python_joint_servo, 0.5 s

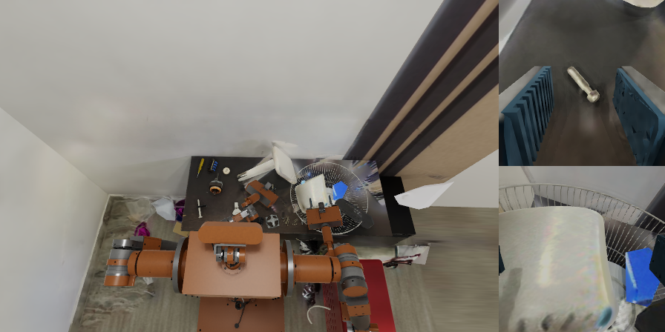R joints 68 -71 -83 -118 12 30 -8, 384 -402 150, 93 -3 -37, 9 -96 28, 88. L joints -95 -115 145 -70 29 49 -26, 490 -154 50, 59 -46 -67, -62 -79 0, 34. Camera -107 -49 1444, 46 1 -89, 3 -100 0
right.servo_j([1.192, -1.233, -1.448, -2.062, 0.202, 0.515, -0.134])
right.gripper.move(0.088)
left.servo_j([-1.664, -2.013, 2.538, -1.222, 0.503, 0.861, -0.456])
left.gripper.move(0.034)

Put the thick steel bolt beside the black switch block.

left.servo_j([-1.734, -2.105, 2.485, -1.030, 0.534, 0.880, -0.634])
left.gripper.move(0.033)
